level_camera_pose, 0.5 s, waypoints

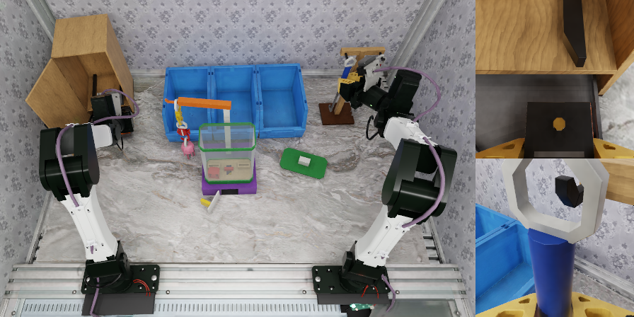R 303 714 662, -60 19 77, 79 -1 62, 16. L -395 906 666, -13 67 73, 99 0 17, 34. Camera 943, 0 87 49, 100 0 0
R576679416440519577579499562016 L401726416487567573599500517034

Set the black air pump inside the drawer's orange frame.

R576679416440519577579499562000 L401728416487568572599500517027
